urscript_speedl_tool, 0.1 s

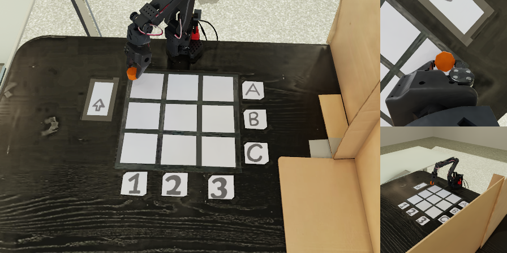R -130 745 636, -19 96 -18, -64 2 77, 29. Camera 795, 3 85 53, 100 -3 0

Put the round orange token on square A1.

speedl(in_tool([-0.034, -0.036, 0.008, 0.08, -0.01, -0.26]), a=5)
rq_move(217)
